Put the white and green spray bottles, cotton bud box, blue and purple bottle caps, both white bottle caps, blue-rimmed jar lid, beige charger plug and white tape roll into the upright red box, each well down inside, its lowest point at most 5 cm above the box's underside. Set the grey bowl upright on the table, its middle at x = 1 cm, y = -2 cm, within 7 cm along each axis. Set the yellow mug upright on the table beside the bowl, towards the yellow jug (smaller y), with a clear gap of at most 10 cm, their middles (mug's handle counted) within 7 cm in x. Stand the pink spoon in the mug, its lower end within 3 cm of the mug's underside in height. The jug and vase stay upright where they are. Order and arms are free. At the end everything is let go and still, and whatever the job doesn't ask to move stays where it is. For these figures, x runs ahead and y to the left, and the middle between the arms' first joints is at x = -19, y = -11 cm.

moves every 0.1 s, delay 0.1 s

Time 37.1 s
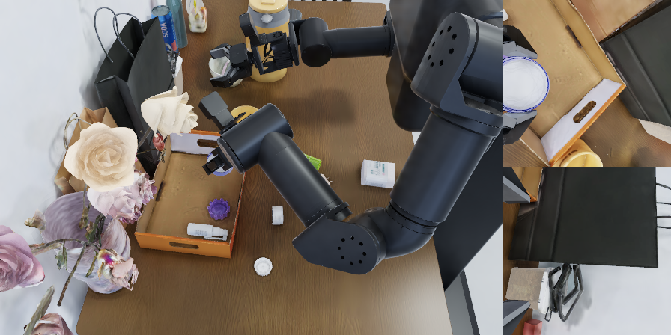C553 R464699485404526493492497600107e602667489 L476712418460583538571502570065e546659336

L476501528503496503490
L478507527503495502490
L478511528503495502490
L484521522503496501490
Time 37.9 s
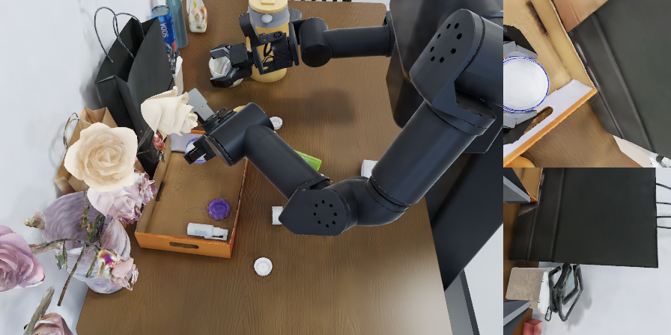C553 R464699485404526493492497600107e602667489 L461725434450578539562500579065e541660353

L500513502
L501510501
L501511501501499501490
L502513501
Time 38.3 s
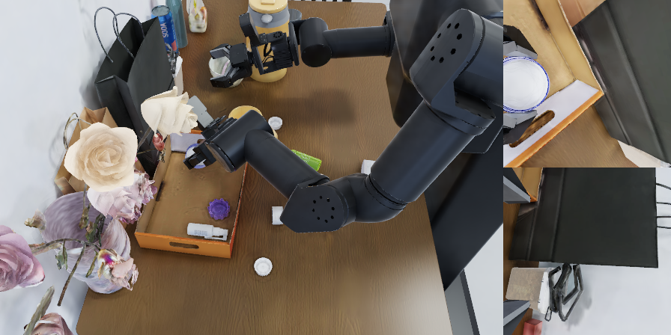C553 R464699485404526493492497600107e602667489 L460730435449577539561500579065e541660354

L503512501e496498499
L502509501e494497498
L498507498
L499507498
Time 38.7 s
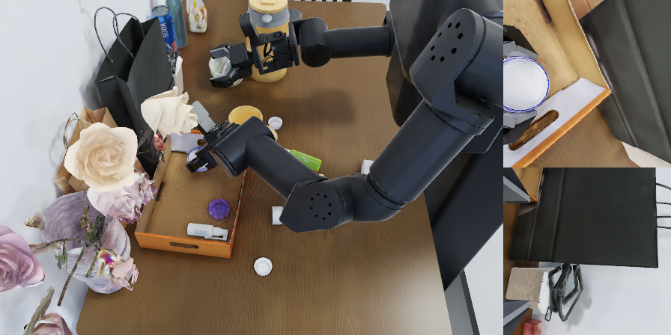C553 R464699485404526493492497600107e602667489 L461733435449577539561500579065e541660354

L501508500
L501506501
L501503501500500500514
L501501501500500500512
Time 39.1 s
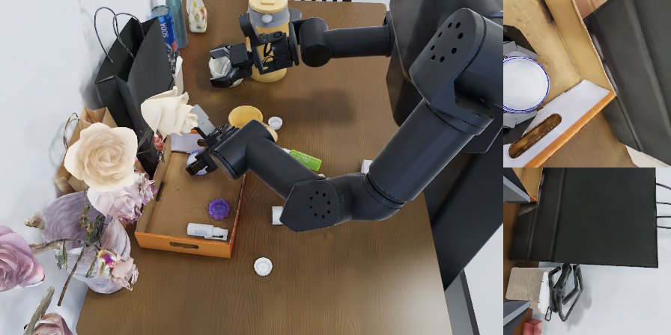C553 R464699485404526493492497600107e602667489 L461735435449577539561500580066e540660355

L501501501500500500509
hold
hold
hold
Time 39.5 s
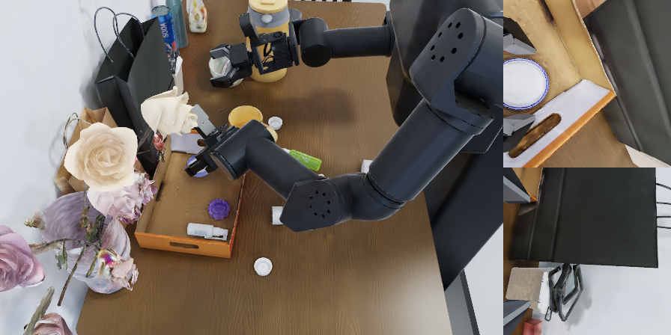C553 R464699485404526493492497600107e602667489 L461736435449577539561500580076e541660355

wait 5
L501480499500498500500
L503459497500495500500
L508456494501493501500
L515465489501493501500
L524479484501493499500
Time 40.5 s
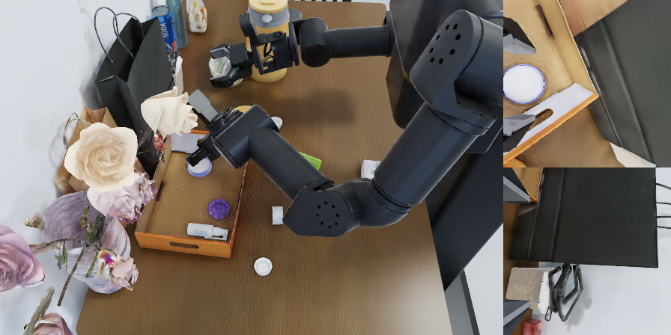C553 R464699485404526493492497600107e602667489 L464721433445577534553501585076e545662351

L527485482501492499500
L531494480500492499500
L532499480501492499500
L533502479501492499500
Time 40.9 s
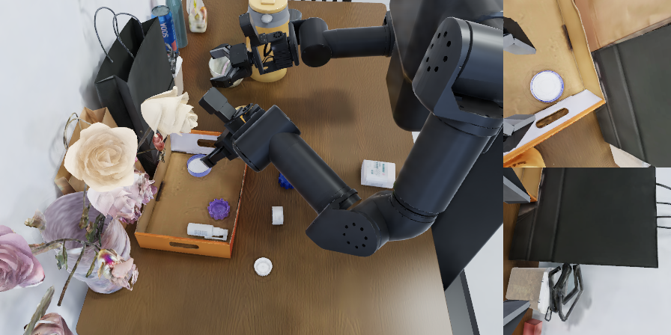C553 R464699485404526493492497600107e602667489 L474716426442576528544500590076e555665346

L533502479500492499500e531503482
L533502480500492499500e531501483
L532502480500493500500
L533502480500493499500
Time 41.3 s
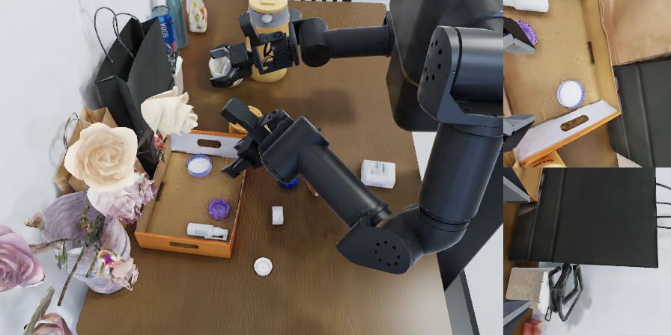C553 R464699485404526493492497600107e602667489 L487716417438576521532500595076e569666339

L533502479500492499500
L533502479501492499500
L534502479500492499500
L533503478499492499500
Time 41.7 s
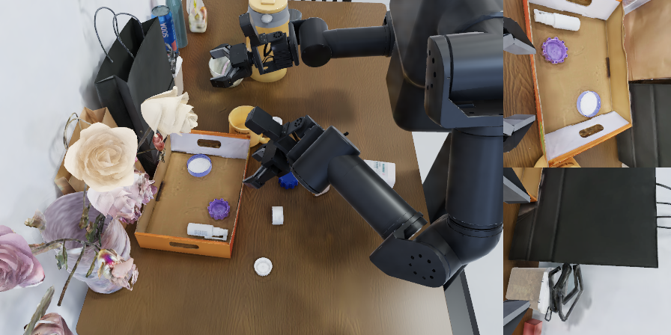C553 R464699485404526493492497600107e602667489 L498716410437576515522500598076e581665334

L533503480500493499500
L533504479500493499500
L533505479500492499500e537487491
L521504487500495499500e525492497
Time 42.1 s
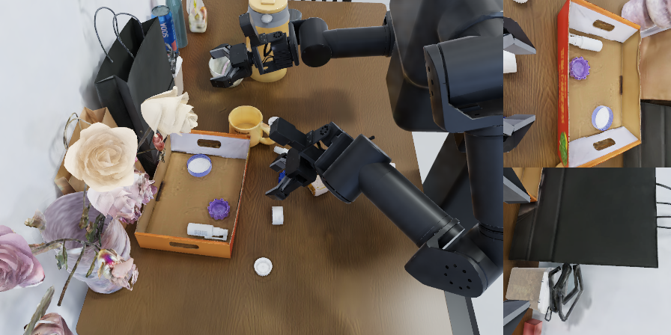C553 R464699485404526493492497600107e602667489 L512717401435576506510500600076e594661329

L520505490501496499495
L517503488500495500495
L521506488500496499500
L512503494
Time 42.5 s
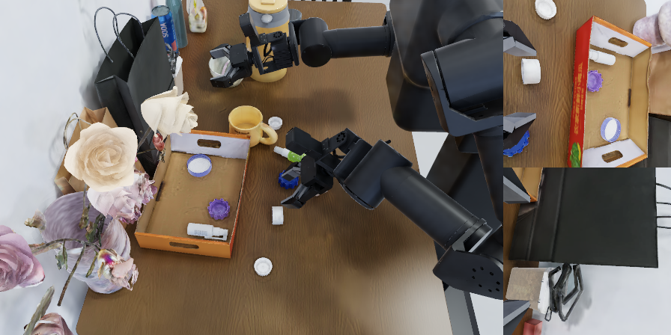C553 R464699485404526493492497600107e602667489 L519719397435576502503500600071e602658328

L510504495500498499500
L509504495
L510505494500498500500
L509504495
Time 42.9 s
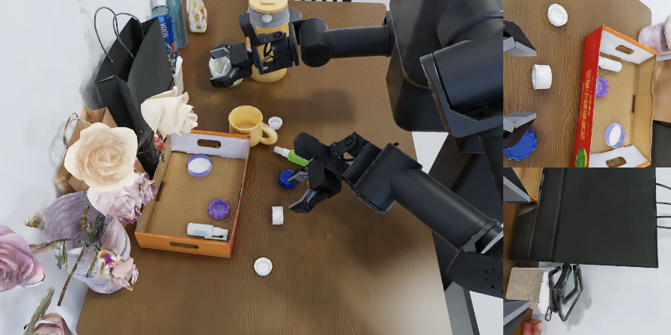C553 R464699485404526493492497600107e602667489 L522720395435576501500499600071e605656327

L508504496500499499500
L506503496500498499500
L505503496
L505503496499498500500
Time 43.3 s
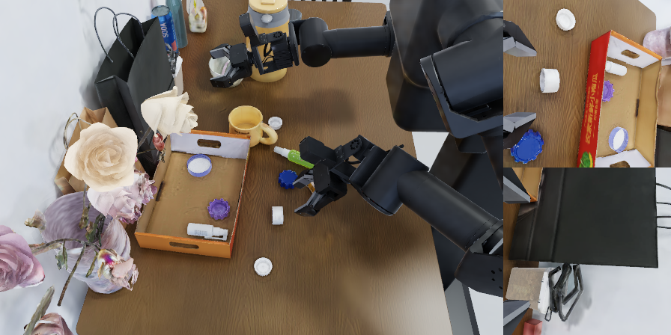C553 R464699485404526493492497600107e602667489 L525721394436577499498499600071e607655326

L504502496
L503501499
hold
hold
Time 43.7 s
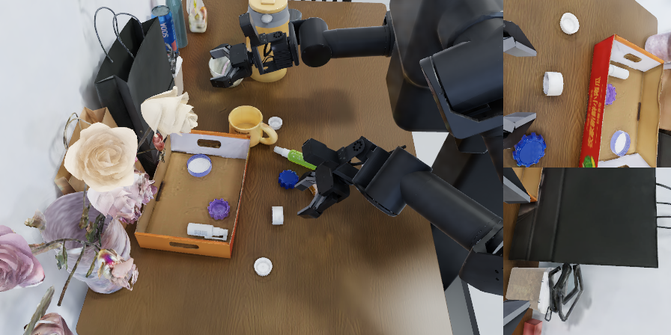C553 R464699485404526493492497600107e602667489 L526722393436577498497500600071e607655327

hold
L492509499
L484519499
L478522499
L479519499
L482515499
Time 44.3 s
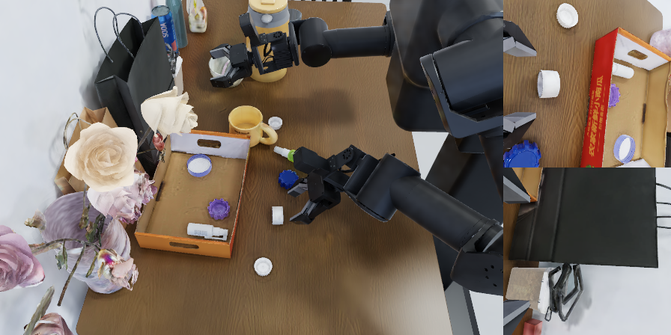C553 R464699485404526493492497600107e602667489 L521729392436577498497500600071e605657329

L489508500
L491507500
L491508501
L490507500
